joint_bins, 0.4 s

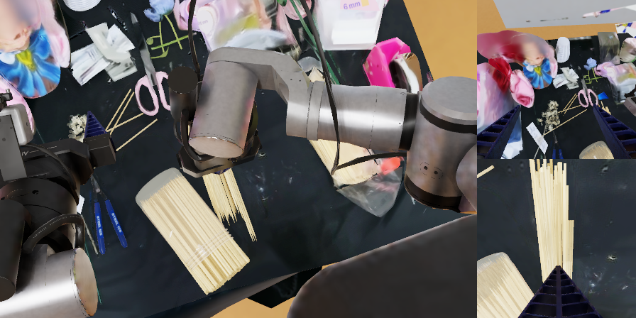R joints -64 -14 61 -64 -59 78 -30, 349 21 28, 0 10 -100, -2 -99 -10, 1. L joints -8 8 8 -138 15 84 92, 437 216 244, 80 -13 -58, -15 -99 3, 103. Camera 155 60 1009, 20 -7 -98, -35 -94 0

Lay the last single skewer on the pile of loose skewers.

127 129 128 129 128 128 128 0 128 128 128 128 128 128 128 255
